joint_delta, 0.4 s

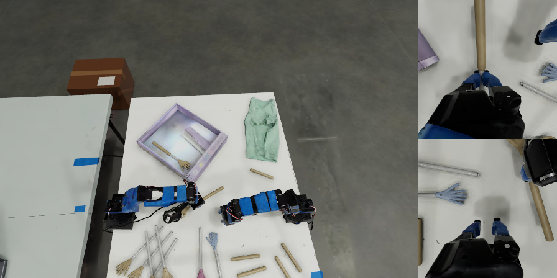R joints -6 22 -14 72 -84, -34 -49 66, -3 20 -98, 98 20 1, 25. L joints -5 38 -31 78 -62, 12 44 48, 1 -10 -99, -87 -49 4, 8. Camera -162 14 911, 47 -1 -88, 0 -100 1

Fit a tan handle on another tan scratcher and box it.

R267372693442236506 L333521299628700492
